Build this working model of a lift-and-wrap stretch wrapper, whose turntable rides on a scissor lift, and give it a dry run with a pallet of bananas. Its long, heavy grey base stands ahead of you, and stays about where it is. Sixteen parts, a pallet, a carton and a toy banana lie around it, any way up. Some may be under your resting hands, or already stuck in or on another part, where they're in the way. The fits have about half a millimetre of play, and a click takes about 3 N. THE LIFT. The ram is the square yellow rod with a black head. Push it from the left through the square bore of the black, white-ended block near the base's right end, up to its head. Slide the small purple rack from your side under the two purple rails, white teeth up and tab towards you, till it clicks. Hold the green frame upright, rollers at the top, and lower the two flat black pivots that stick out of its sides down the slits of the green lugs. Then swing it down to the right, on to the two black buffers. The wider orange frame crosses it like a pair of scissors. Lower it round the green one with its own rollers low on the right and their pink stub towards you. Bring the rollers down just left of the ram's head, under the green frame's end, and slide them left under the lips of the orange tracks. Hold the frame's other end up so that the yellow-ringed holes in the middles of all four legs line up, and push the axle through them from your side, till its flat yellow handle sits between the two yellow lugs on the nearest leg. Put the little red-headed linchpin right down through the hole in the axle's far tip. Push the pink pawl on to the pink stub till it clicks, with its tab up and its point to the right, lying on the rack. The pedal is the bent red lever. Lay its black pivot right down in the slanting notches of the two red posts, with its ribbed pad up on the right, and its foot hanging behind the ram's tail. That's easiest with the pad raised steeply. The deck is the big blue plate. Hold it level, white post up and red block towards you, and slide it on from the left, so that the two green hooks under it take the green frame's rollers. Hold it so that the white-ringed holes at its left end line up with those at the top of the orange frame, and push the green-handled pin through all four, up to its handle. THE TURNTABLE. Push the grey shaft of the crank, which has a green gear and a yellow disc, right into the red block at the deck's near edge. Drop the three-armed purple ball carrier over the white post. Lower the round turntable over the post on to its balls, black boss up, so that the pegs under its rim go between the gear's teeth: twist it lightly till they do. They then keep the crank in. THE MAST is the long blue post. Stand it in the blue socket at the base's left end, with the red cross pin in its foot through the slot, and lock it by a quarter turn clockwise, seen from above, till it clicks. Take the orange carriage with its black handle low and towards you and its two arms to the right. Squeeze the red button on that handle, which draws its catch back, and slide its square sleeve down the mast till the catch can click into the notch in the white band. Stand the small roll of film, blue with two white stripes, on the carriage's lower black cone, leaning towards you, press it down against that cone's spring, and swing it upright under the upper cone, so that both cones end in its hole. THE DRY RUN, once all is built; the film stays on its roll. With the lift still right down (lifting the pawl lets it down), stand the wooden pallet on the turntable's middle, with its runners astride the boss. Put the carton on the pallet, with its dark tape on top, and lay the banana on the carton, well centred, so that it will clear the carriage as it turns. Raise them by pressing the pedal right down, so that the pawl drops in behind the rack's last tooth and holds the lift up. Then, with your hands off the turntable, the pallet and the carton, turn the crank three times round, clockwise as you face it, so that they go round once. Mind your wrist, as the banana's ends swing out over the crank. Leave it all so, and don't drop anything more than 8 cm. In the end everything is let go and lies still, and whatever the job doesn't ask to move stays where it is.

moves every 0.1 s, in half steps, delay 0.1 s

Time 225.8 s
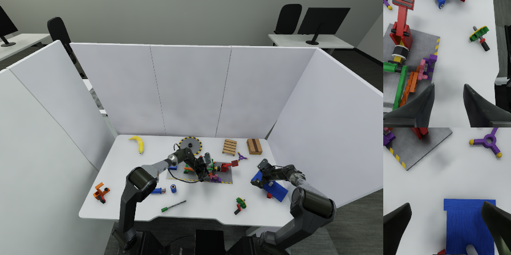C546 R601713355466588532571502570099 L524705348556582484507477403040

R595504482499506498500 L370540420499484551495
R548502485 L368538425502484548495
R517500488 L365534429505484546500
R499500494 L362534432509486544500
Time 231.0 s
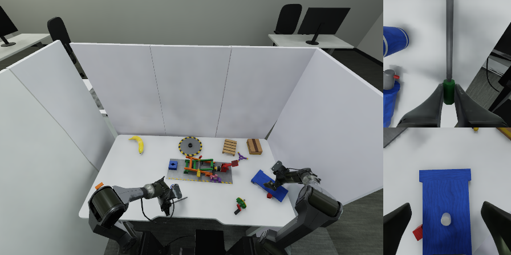C546 R616713352468589533574501567099 L469725319497600498536500407015

L582482536
L563488524497502499490
L564490522499502498490
L573490522499504498490
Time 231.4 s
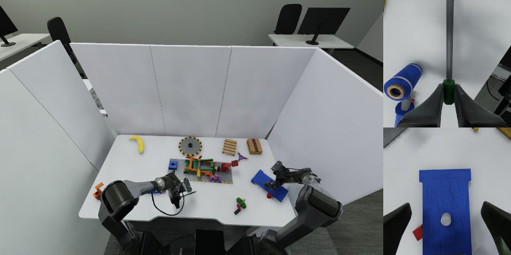C546 R616713352468589533574501567099 L480722326497600499534500406015

L586490525
L569490517
L569494513498502496490
L576496512497504497490
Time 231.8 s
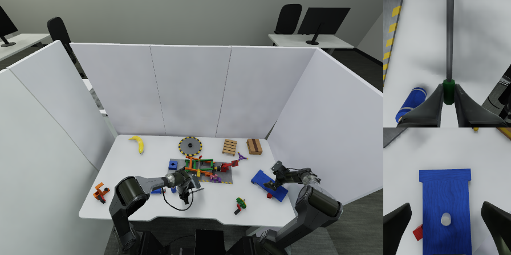C546 R616713352468589533574501567099 L491723331497600500532501405015

L589496513
L574494509
L567496503499502498490
L561498499
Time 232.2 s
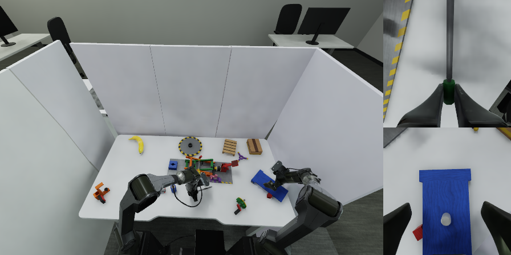C546 R616713352468589533574501567099 L503724335497600499530500405015

L558500498499502498490
L551498497
L543496494
L532494492
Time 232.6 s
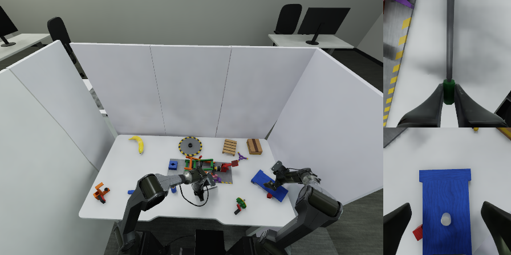C546 R616713352468589533574501567099 L511726336497600499529500404015

L523498492
L516502493499502498490
L515504493
L517504494
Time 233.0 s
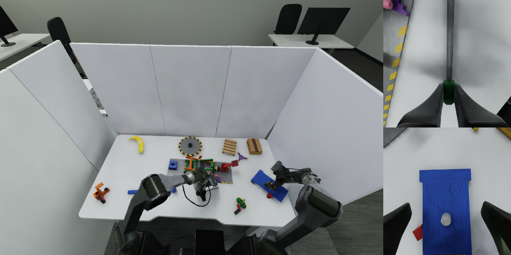C546 R616713352468589533574501567099 L513728336496600498529500404015

L519504494
L520502495
L520498495501502493490
L518492496501502493490
